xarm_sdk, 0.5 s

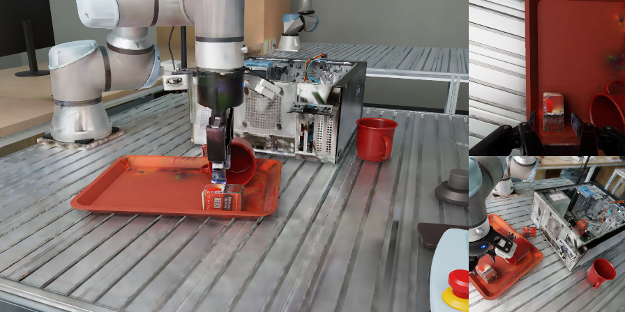R 504 -241 74, 0 0 -100, -28 96 0, 59. Camera 796 -886 352, -36 87 -34, 92 38 0
arm.set_servo_cartesian([504.4, -240.7, 73.8, 179.8, -0.2, -163.4])
arm.set_gripper_position(568)

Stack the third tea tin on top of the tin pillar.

arm.set_servo_cartesian([504.3, -241.5, 70.8, 179.8, -0.2, -163.3])
arm.set_gripper_position(563)
